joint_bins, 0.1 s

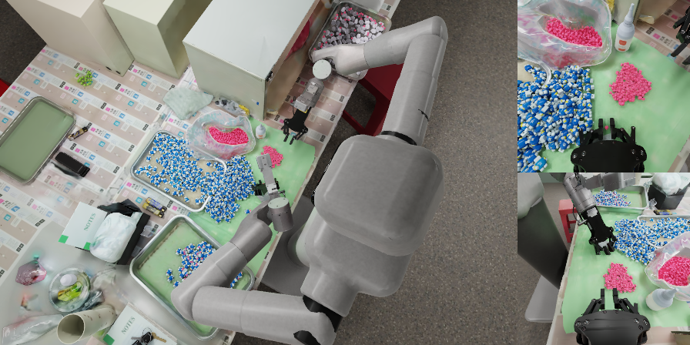R joints 49 83 -94 -94 45 -30 52, 258 -247 73, 1 85 -53, 100 -1 0, 15. L joints -64 21 114 -117 -97 11 61, 270 -80 14, 44 -43 -79, -70 -72 0, 13. Camera 147 189 1106, 14 -26 -96, -88 -48 0

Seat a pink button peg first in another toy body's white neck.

128 128 128 128 128 128 128 54 128 128 128 128 128 128 128 7
